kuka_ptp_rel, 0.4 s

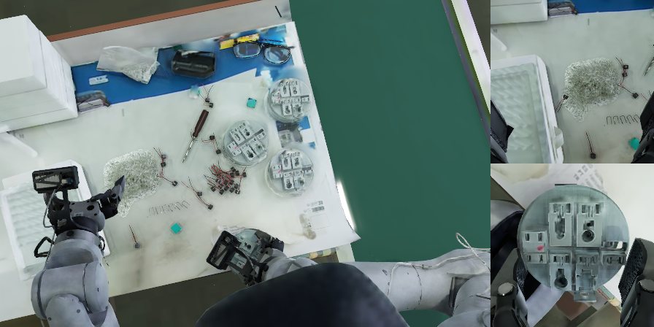R joints -68 -59 21 -128 -81 32 84, 234 -18 72, 36 22 -90, 67 -74 9, 89. L joints 89 -85 -93 -127 79 -7 -64, 456 244 211, 80 -11 -59, -15 -99 -1, 121. Camera 203 10 1148, 21 -7 -98, -30 -95 0

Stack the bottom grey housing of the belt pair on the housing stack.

R: PTP_REL {A1 2.60, A2 -0.05, A3 -3.22, A4 1.34, A5 0.24, A6 2.57, A7 -0.85}
R: GRIP(62.3)
